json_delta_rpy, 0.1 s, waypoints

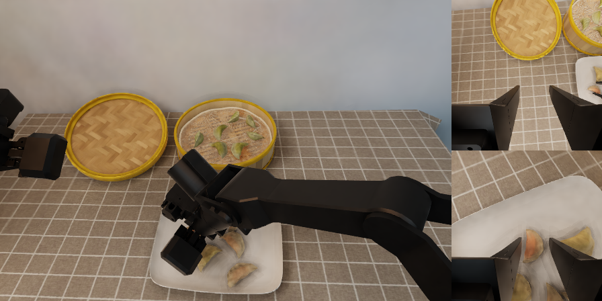R 287 73 28, 27 42 -87, 87 -49 3, 37. L 309 317 212, 50 -6 -87, -11 -99 0, 41. Camera 10 -8 545, 69 2 -72, 0 -100 -3

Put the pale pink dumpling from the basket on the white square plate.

{"right": {"position": {"x": -3.2, "y": -7.2, "z": 36.0}, "rotation": {"roll": 0.0, "pitch": 0.0, "yaw": 0.1}, "grip": 0.90}, "left": {"position": {"x": 0.8, "y": -0.9, "z": -0.5}, "rotation": {"roll": -0.1, "pitch": 0.0, "yaw": 0.2}}}
